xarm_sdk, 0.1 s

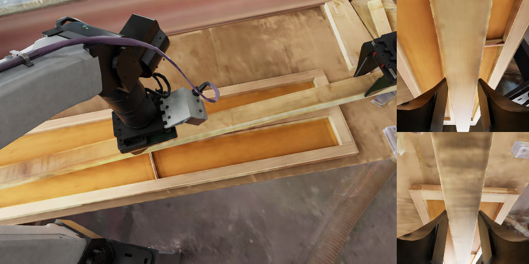R 416 -224 94, 1 -4 -100, -91 -41 0, 40. L 227 200 86, 1 -4 -100, -91 -41 0, 40. Camera 56 -5 572, 39 17 -91, 20 -98 -10
right.set_servo_cartesian([416.0, -224.0, 94.1, 179.9, -2.2, -66.0])
right.set_gripper_position(391)
left.set_servo_cartesian([226.8, 199.8, 86.3, 179.7, -2.6, -65.8])
left.set_gripper_position(390)

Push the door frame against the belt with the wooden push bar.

right.set_servo_cartesian([391.7, -184.1, 102.4, 180.6, -1.7, -66.7])
right.set_gripper_position(0)
left.set_servo_cartesian([202.4, 239.4, 90.6, 180.0, -1.0, -66.2])
left.set_gripper_position(0)
